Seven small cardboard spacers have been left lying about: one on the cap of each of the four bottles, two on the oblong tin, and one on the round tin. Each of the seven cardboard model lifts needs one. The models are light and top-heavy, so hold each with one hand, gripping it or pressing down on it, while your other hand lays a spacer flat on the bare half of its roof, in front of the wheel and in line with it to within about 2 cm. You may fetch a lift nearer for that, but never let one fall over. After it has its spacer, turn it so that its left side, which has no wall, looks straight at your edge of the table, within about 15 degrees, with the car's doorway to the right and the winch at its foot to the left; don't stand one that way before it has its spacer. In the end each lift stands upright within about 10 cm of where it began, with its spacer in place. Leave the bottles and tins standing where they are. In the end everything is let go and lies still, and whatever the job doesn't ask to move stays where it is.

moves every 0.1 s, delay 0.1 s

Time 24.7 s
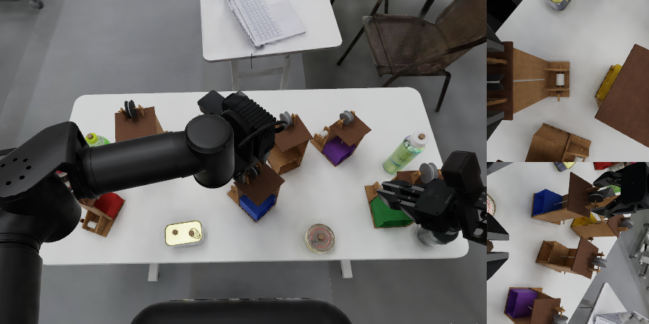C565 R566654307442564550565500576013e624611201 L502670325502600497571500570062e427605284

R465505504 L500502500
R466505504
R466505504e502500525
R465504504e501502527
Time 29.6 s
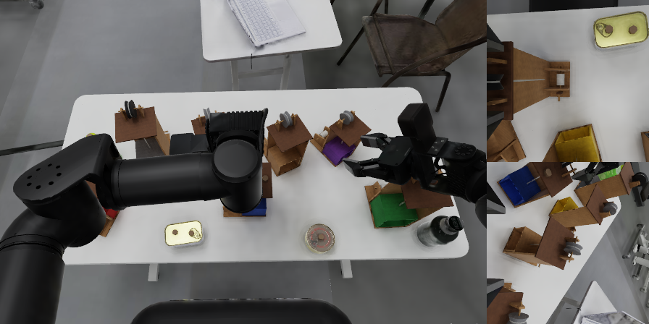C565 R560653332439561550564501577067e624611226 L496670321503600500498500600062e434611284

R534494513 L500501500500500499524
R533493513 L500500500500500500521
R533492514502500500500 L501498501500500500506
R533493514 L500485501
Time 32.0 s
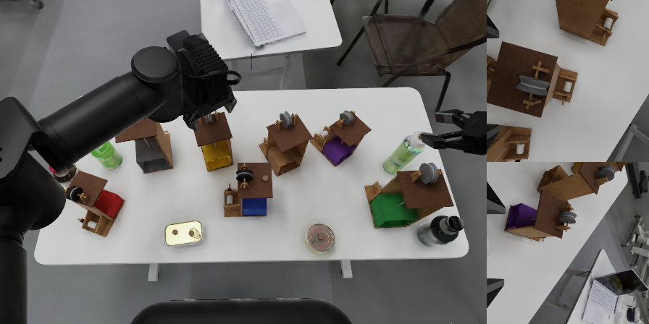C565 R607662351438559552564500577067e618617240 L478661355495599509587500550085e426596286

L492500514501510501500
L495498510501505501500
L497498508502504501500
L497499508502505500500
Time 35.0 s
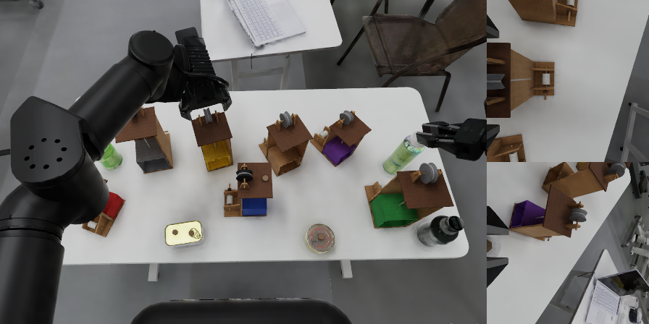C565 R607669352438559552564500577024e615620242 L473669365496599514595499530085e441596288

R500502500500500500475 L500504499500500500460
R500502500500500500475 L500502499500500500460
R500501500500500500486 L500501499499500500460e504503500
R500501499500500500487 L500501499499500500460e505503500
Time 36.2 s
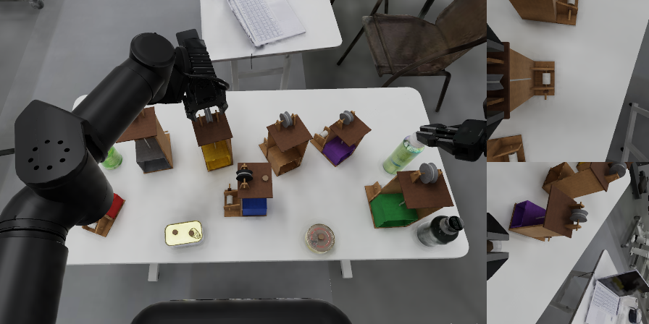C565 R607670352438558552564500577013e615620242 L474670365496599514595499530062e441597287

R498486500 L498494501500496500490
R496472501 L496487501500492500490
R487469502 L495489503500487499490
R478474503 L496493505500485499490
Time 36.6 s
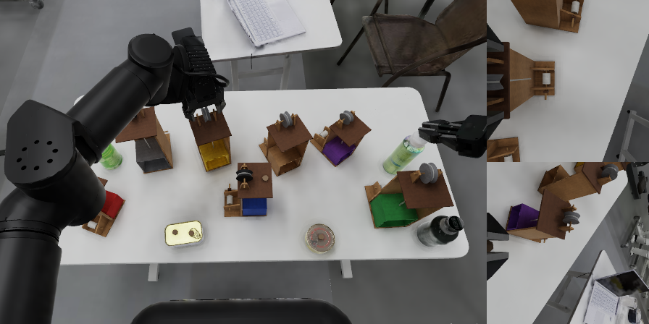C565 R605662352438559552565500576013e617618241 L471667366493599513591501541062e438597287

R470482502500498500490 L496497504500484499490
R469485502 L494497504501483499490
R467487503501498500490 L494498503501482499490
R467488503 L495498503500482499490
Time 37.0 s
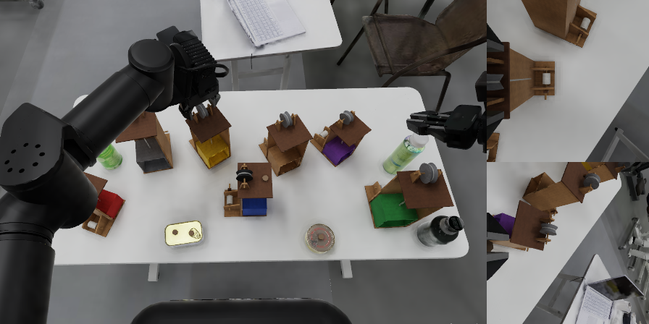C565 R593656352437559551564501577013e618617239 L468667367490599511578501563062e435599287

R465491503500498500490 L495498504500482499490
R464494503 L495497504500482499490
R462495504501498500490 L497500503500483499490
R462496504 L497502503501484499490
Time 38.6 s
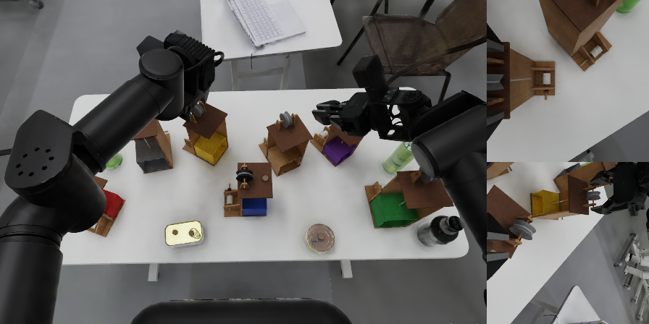C565 R537654356435560546558500581013e603627254 L464670369488599507551500586062e437602286

R460495503501498501490
R462495504501497501490
R462497504
R463498504
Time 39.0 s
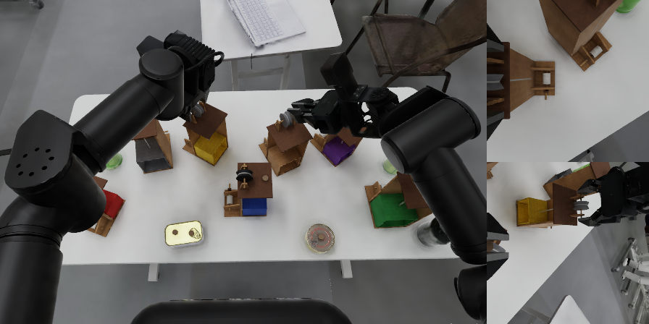C565 R522653357433559545556500583013e595630259 L464670369488599507551500586062e437602286

R462499503500498500490
R462500503
R463504503501498500490
R463507503
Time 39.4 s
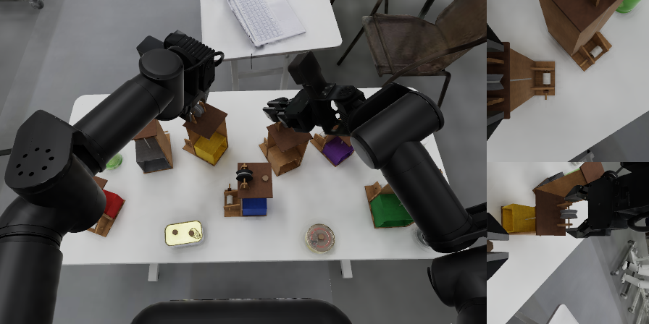C565 R508654358433559544555500583013e586632264 L464670369488599507551500586062e437602286

R464508503500498501490
R464507503
R464508503500498500490
R463508502
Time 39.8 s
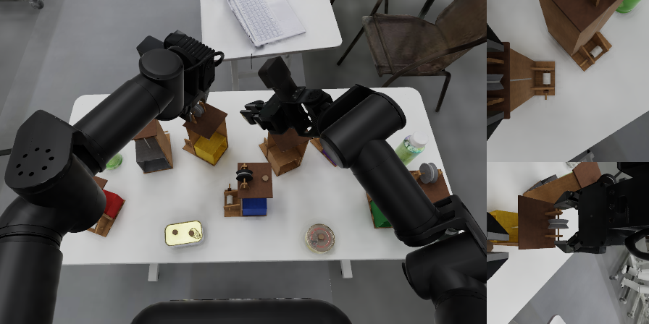C565 R495659359432559543554500584013e577634267 L464670369488599507551500586062e437602286

R464509503501498501490
R467510503
R479507501
R484506502
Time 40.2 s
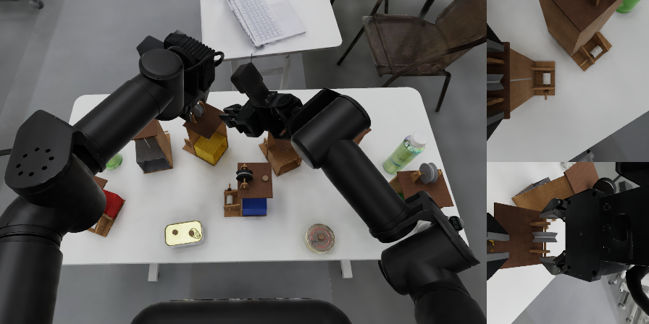C565 R483663359431559542552500585013e569634269 L464670369488599507551500586062e437602286

R486509504500499500490
R485510502e493495506
R488506502e496494506
R493505504
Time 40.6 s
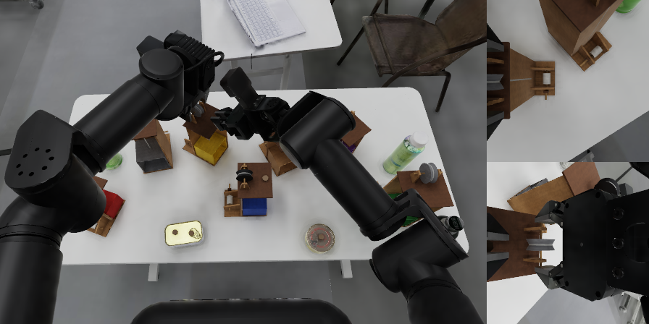C565 R478667361431559541552501586013e566634270 L464670369488599507551500586062e437602286

R494505504
R493504502
R493503502
R495501502
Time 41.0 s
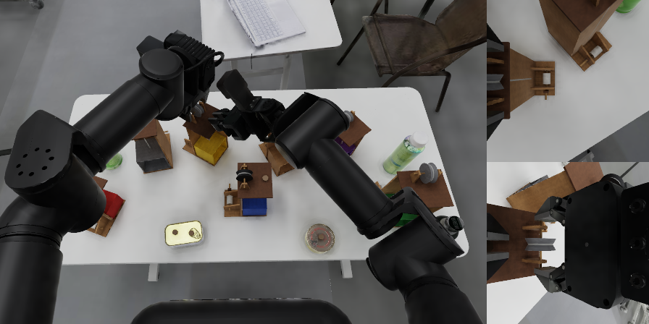C565 R477670362431559542552500585013e564633271 L464670369488599507551500586062e437602286

R495501502e501494505
R494502503e501493506
R499502503
R501500502501500500514
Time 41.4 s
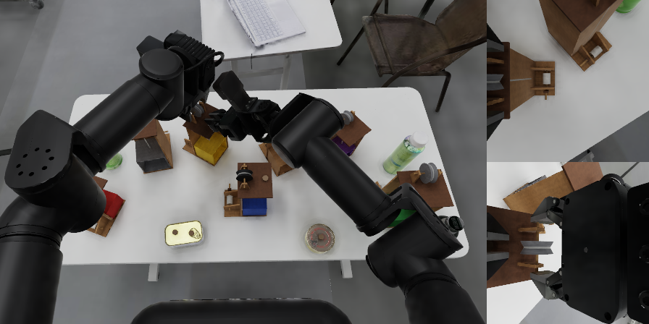C565 R475670362430559541551501586013e564632272 L464670369488599507551500586062e437602286

R501499501501500500511
R500499501500500500509
hold
hold
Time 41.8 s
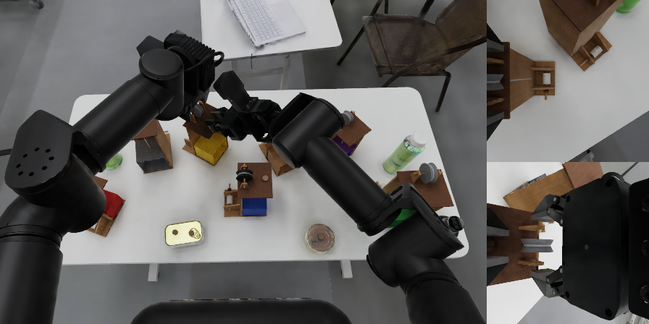C565 R475670363431559542552500586023e565632272 L464670369488599507551500586062e437602286

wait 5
R506489494
R513478489
R513476485501499500540
R506481479501498499540
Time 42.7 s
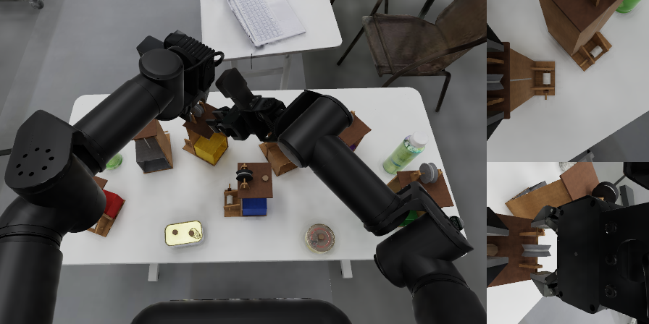C565 R478664358430559541551501586035e568632272 L464670369488599507551500586062e437602286

R498486473500498499532
R493488472500497500514
R491492471500497500505
R491495470500497500500
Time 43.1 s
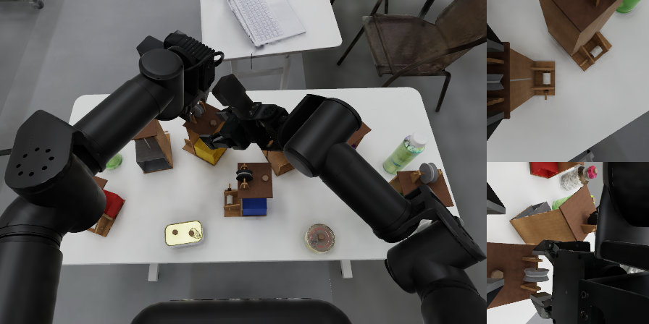C565 R476659346429560537547500588067e572633269 L464670369488599507551500586062e437602286

R490498469500496500500 L502494497500496500490
R490501469500496499500 L502487494500492500490
R489503469500496499500 L503489491501488499490
R488503468500496499500 L503494490501486499490
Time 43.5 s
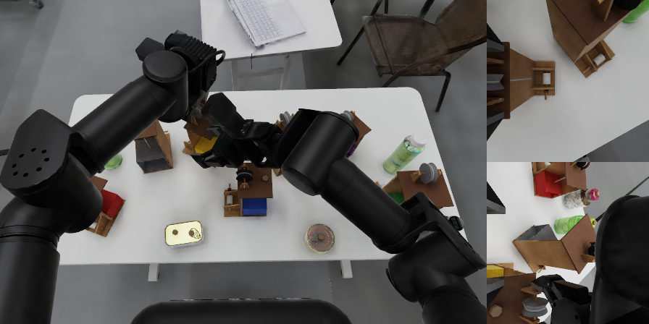C565 R471658334427560533542500591067e573636266 L465667366487599505541500591062e435602286

R488504468499496499500e502504495 L504497487500485500490
R486504469499496500500e501504495 L505498486501484500490
R488508472500496499500 L505498486501483499490
R487512471500495499500 L504498485500483499490
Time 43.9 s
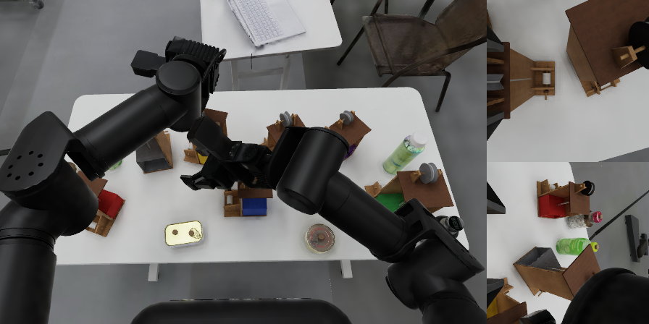C565 R466660321426561529537500593067e573639264 L466667360486599502517500598062e434603286

R487518473500496499500 L504500487500485500490
R488523476500496499500 L505503488501487500490
R488526478499496499500 L504504494501492500490
R488526479499496499500 L502507498
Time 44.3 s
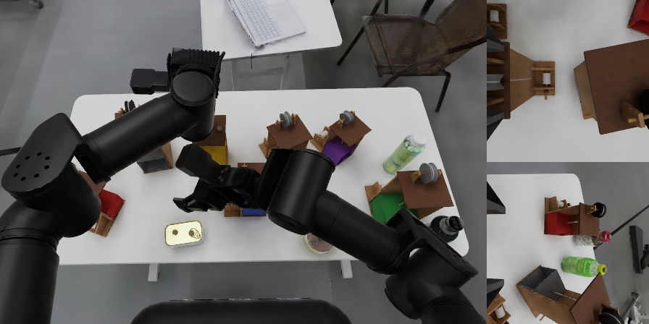C565 R461668312426562525531500595067e572641261 L467669355486599500499500600062e435605286

R488527481499496500500 L501504501500499500524
R487528481499496500500 L500501501500499500524
R488530482499496499500 L500500500500500500521e499495501
R487529482499496499500 L500498501501500499507e498493502
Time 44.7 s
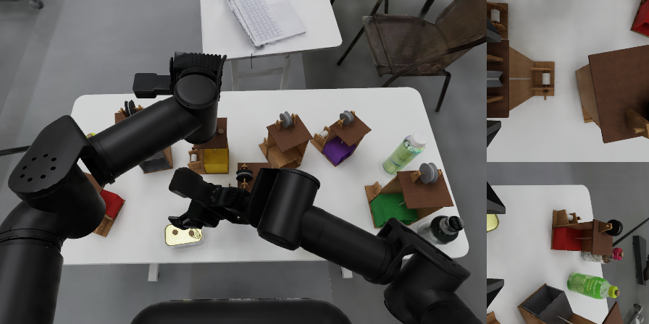C565 R456679304425563520526500597067e571644258 L468671354486599498498501600084e435604286

R487529484500496499500 L498481503501501500500
R487529484500496499500 L497468503
R487530486499496499500 L492467505502508500500
R487530487499496499500 L486472505502515501500
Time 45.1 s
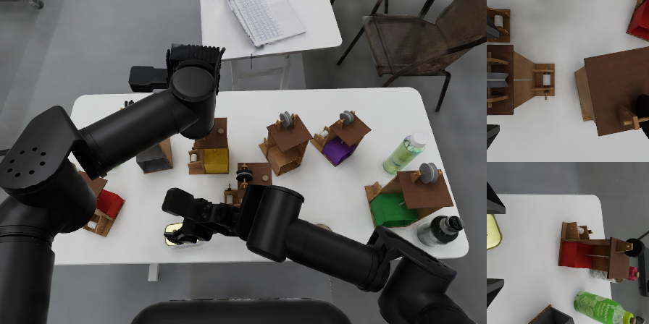C565 R451691299425564516520500598067e568646257 L467662355486599500504500600085e431600286

R493518492 L480481504501517501500
R497506496 L480486504501518501500
L480490504500518501500
Re502496505 L481490504501518501500
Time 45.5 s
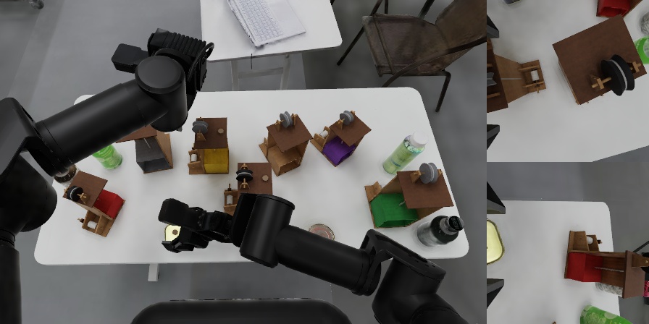C565 R449696296425565514518500598067e566646256 L458657357484599504530501595085e420595284

Re503496505 L481489504501518500500
R502500502 L480489504501518500500
R502501501 L480489505501517501500
L481490504501518501500
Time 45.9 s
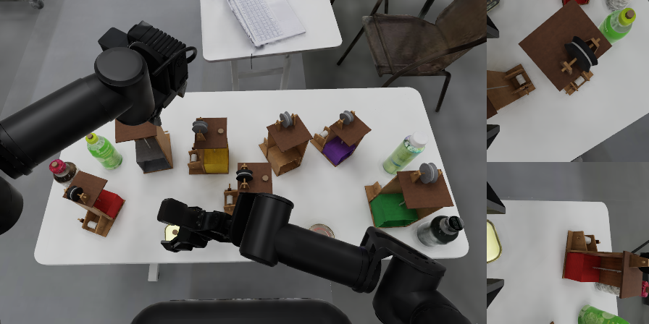C565 R449696297425564514518500598067e567646257 L450653358484598509555501584085e411592281

L481490504501518500500
L479490505501517500500
L480490505502517500500
L481491504502518499500
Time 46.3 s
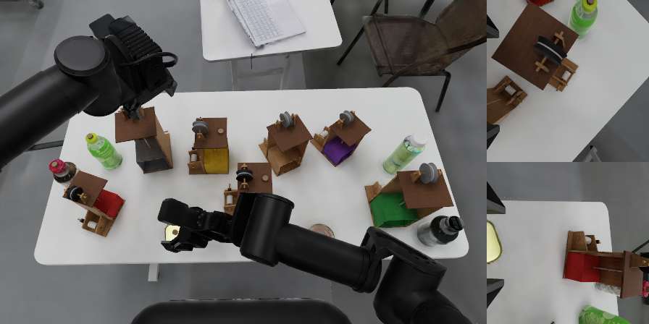C565 R449696296425564514518500598067e567646257 L442650359486598515576501565085e405589278

L480493504501518499500
Re502496505 L480494505501517500500
Re502496505 L481496505501516499500
L484498504501515499500
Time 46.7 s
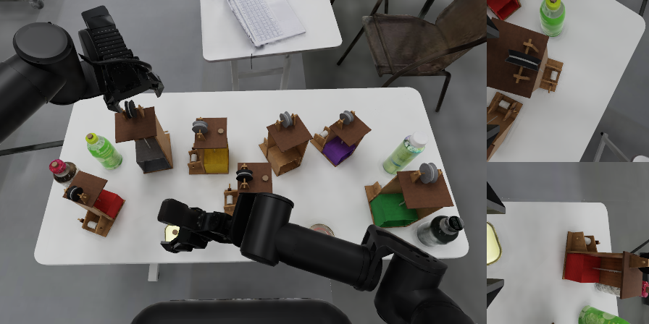C565 R449695297425564514518500598067e567645258 L434649361490597520591501542085e403587277

L489498502501510499500
L494501502501507498500
L496503502501506498500
L496503501500505499500
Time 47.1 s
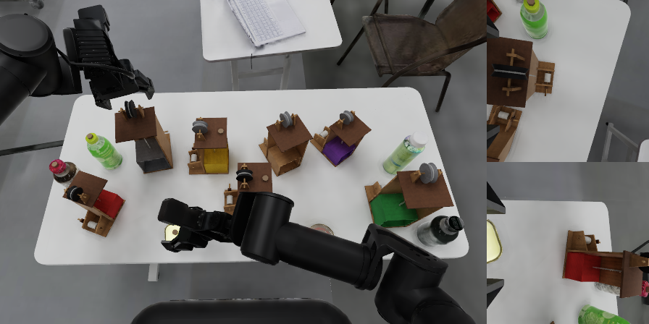C565 R449696296425564514518500598067e567645258 L429650361492597523595501530085e403586277

L497503500500505499500
L498502501500505498500
L499502501500504498500
L499502502501504499500
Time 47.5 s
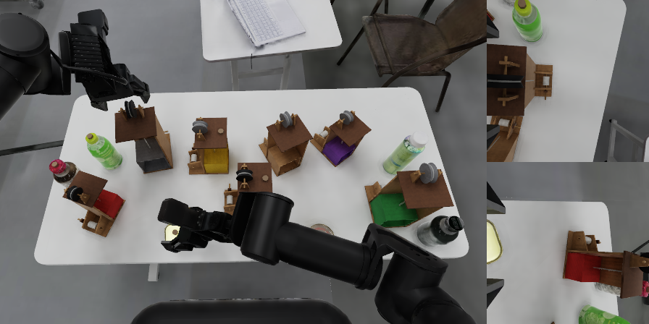C565 R449696296425564514518500598067e567645259 L427653361493597523597501523085e403586277

L502500501501503498500
Re502497504 L503498500
Re502497504 L503497500
L503497500
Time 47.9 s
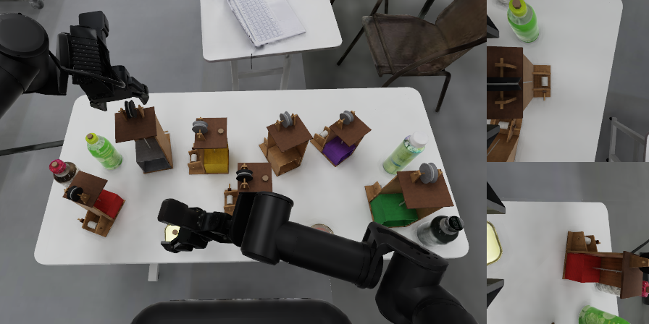C565 R449695296425564514518500598067e567644259 L427653362494597524598501520085e403586277

L503497500
L503497500
L503498500
L502499500
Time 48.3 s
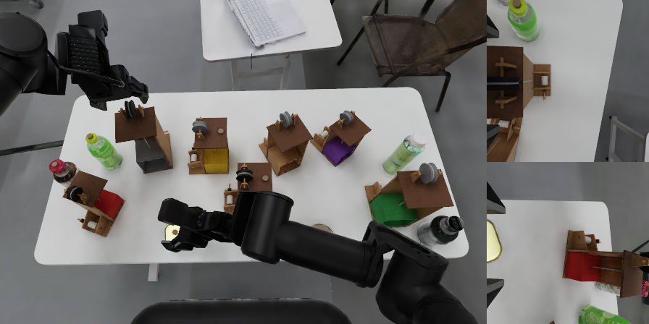C565 R449696296425564514518500598067e567644259 L427653362495597524598500520085e403586277

hold
hold
hold
R500504501500500500460 L500504502
R500509502500500500460 L500509503
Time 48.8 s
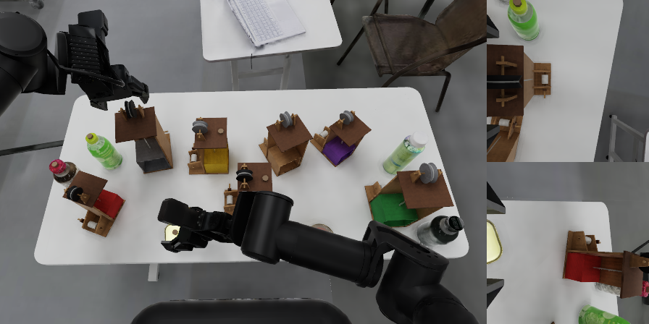C565 R449696297425564514518500598056e567644259 L427653362496597524598499520085e404586277

R500512501500500500468 L499512503
R499512499500500500487 L500514502
R498507497499499500495 L500509501
R498505497 L500508501
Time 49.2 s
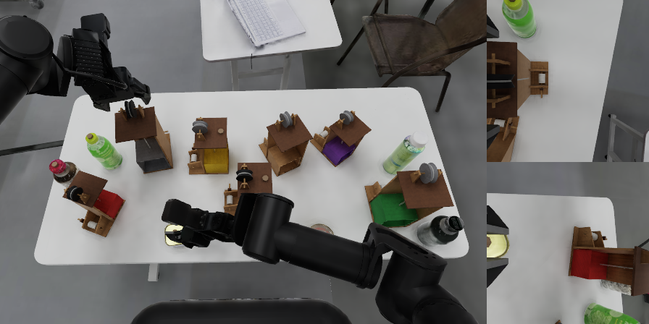C565 R450701297425565514518500598025e567644259 L427657363496597524598499520085e405587278

R498505499 L499509501
R498505499 L499509500
R497505498 L500508500
R497505498 L500508501
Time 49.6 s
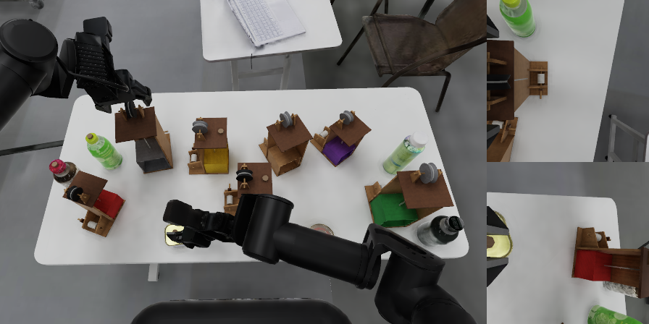C565 R450703298425565514518500598024e567645259 L427659364496597524598499520085e406588279

R498504497 L500508501
R498503497 L499507500
R498501498500500500476 L500504500499500501460
R498501498500500500476 L500502499499500501460
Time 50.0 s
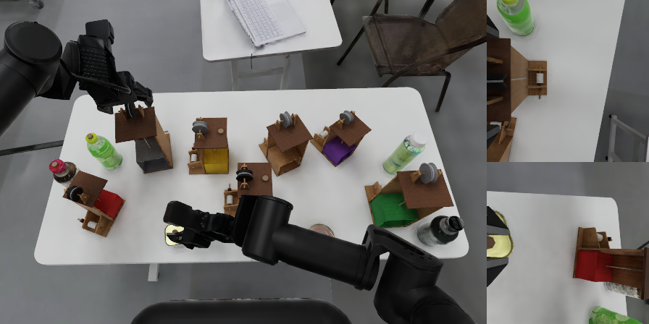C565 R449704298425564514518500598013e566645258 L427661364495597524598499521075e407588279

R498501498500500500487 L500502499500500501460
R498500498500500500487e500497503 L500501499500500500460
R498500498500499500487e501497504 L500501499500500500460
L500502500500500500460
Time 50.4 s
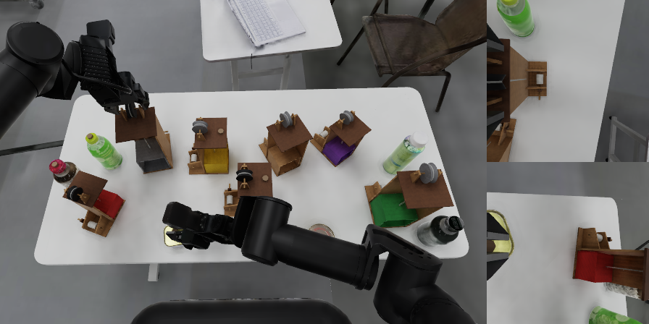C565 R449704297425564514518500598013e566645259 L427661364495597524598500521062e407588279

hold
hold
hold
hold
R500486501500502501490 L498494494500497500490
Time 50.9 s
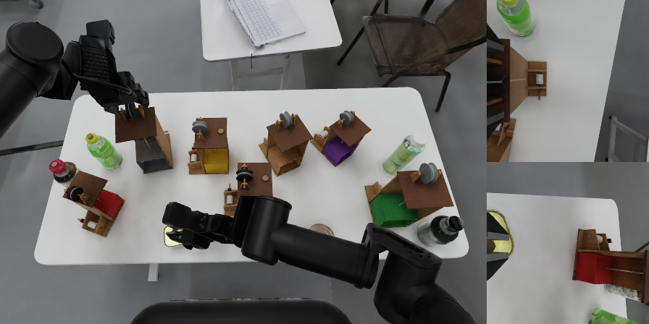C565 R449704297425564513517500598013e566644259 L427661364495597524598500521062e405588278

R500471502500503501490 L497487489500493500490
R499462509501507504490 L496489485500490500490
R498462515502511505490 L498494483500489499490
R499471512501509504490 L499499485500492499490
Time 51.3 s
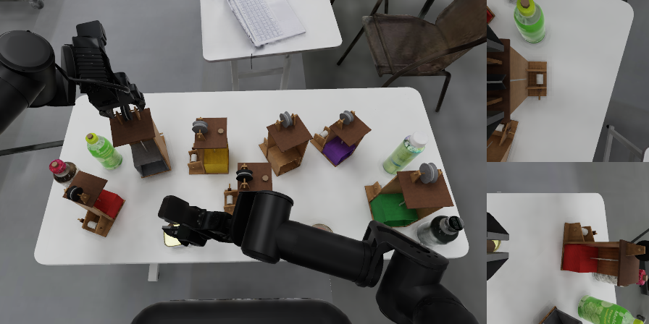C565 R449692301425562522528500596013e567644259 L425658358491597522594501534062e399589274

R498471511501509504490 L500499486500491500490
R497467514501511505490 L502498484501489500490
R495466512501510505490 L502499483501490499490
R496467513502510504490 L503499483500490499490
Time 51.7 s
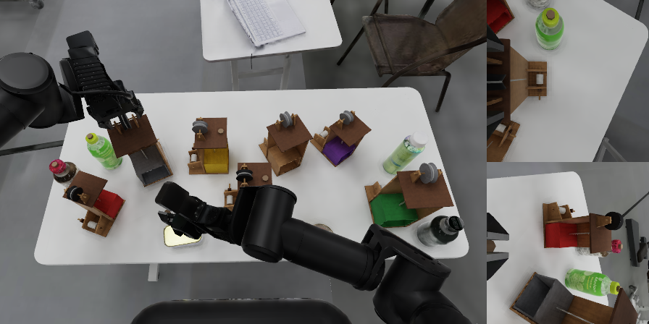C565 R448680306426558534542500591013e566646257 L425658352488597521588500548062e392591269

R496465514502510505490 L505498484500489500490
R496466513502509505490 L506498484500490500490
R496468515502508504490 L508498484500489499490
R495467517502508504490e489496508 L509498484500488499490
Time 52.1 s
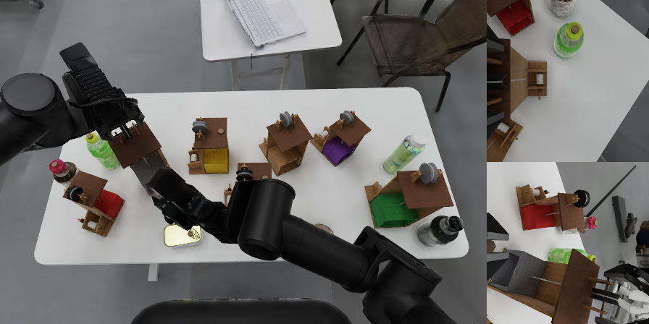C565 R447668312429553546554499584013e562647257 L427658346485597519578500562062e388592265

R496468517502508504490e491494510 L510499485500490500490
R496471523503508503490 L510502487501491500490
R496477525502508503490 L509504488501491500490e500496500
R497485517501505502490 L506503492500495500490e500492501
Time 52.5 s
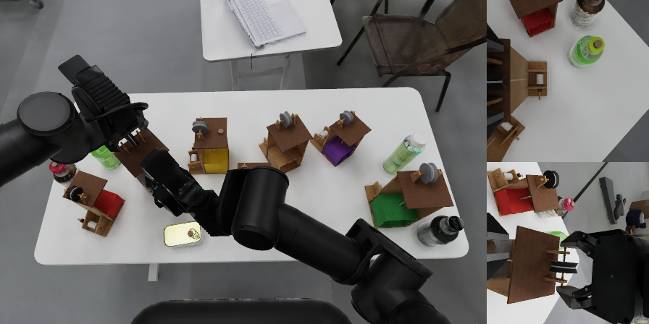C565 R446658321433549556564500577013e558645260 L431660340483597516568500573062e387593264

R496496514501503502490e500491511 L502501498
R495503516e502490513 L501501501
R498506517501502499490 L501502500
R498503511 L501501501
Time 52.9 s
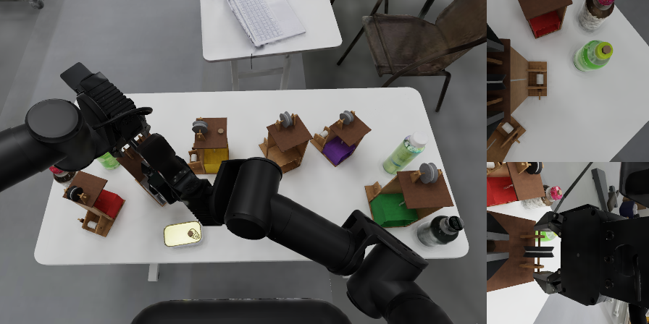C565 R444658327435548559567500574013e556643263 L431661339482597516567500574062e387592264

R495502505 L501501501
R495504504e503493508
R496505504e505491509 Le501493502
R499505506 Le501492502
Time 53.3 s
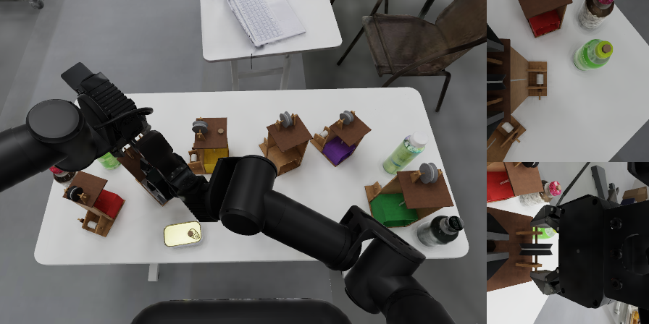C565 R442660328434547559567501574013e555641264 L431661339482597516567500574062e388591264

R500503503
R498503502
R497503503e502494506
R497502502e504492508
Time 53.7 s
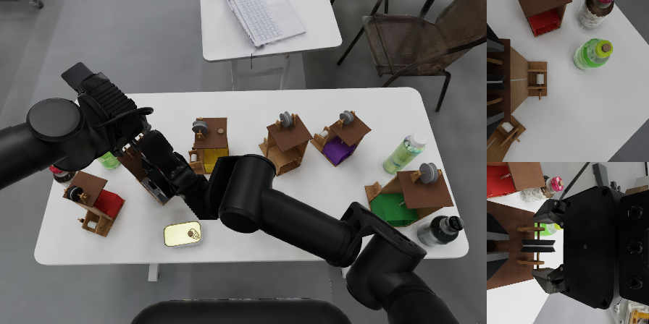C565 R441662329434548559567501574013e555640266 L431661339482597517567500574062e388590264

R500500502502500500514
R502499502501500500511
R501499500500500500508
hold
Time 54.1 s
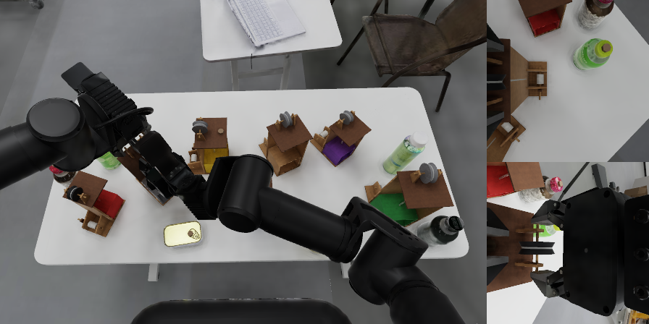C565 R441662330435547559567500574022e556638267 L431661339482597517567500574062e388590264

hold
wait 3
R506491495
R512483490
R514489485500499500540 L495494502500496500490
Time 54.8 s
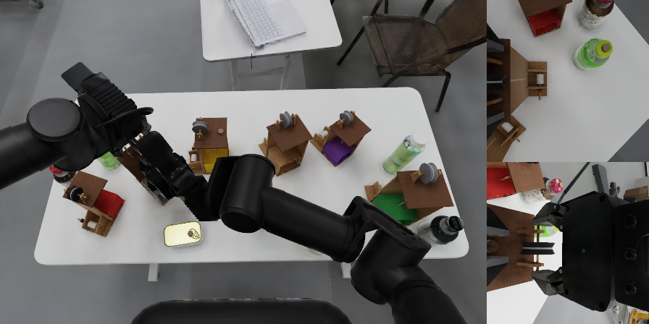C565 R443658328435547559567500574022e558638267 L431661339482597517567500574062e388590265

R514500481499498499540 L490487504500493500490
R512515480498497498533e519500496 L484489510500488500490
R509523481498496498514e518501496 L480492515501485500490
R509528481499496498505 L482496516501484500490
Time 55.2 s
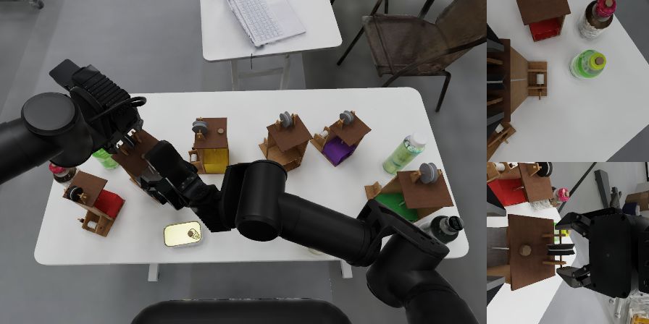C565 R448662321433550556564500577066e565639265 L425659342480597513555500584062e389589266

R509527481499496498500 L486497517501483500490
R509529479497496498500 L490498518500483500490
R508528480498497498500 L493498518500483500490
R508528480498497498500 L498498519500483500490
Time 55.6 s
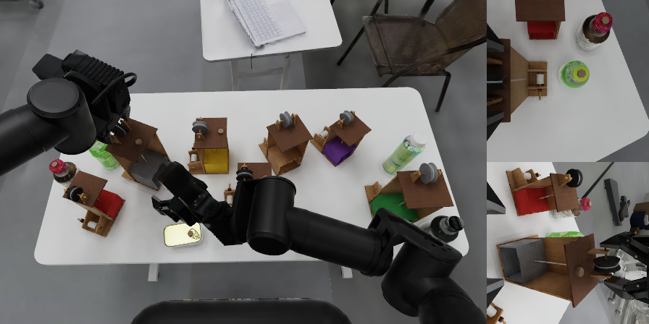C565 R452672314432552552560500580066e571641262 L420658349477597508532500595062e394590270

R508528478498496498500 L502498520500483500490
R509528480498496498500 L507498522500483500490
R509529479498496497500 L509498523501483499490
R509528480498496497500 L510501519501486499490
